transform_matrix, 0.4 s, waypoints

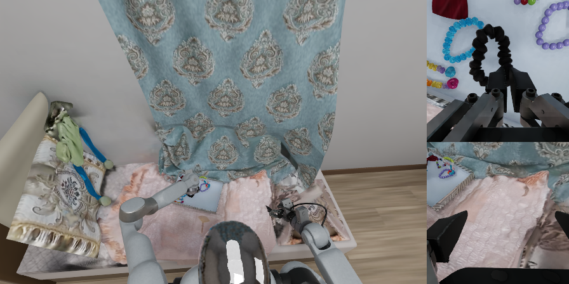R 413 -315 275, 77 25 -58, 30 -95 -2, 98. L 611 132 67, 28 0 -96, 10 -99 3, 8. Camera -69 42 1345, 66 -4 -75, -7 -100 0
right matrix: 0.556 0.300 0.775 0.413 0.160 -0.954 0.254 -0.315 0.815 -0.017 -0.579 0.275; gripper: 0.098
left matrix: 0.956 0.098 0.276 0.611 0.102 -0.995 0.003 0.132 0.275 0.025 -0.961 0.067; gripper: 0.008

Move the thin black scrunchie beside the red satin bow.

left matrix: 0.961 0.081 0.264 0.629 0.086 -0.996 -0.007 0.200 0.262 0.030 -0.965 0.072; gripper: 0.001
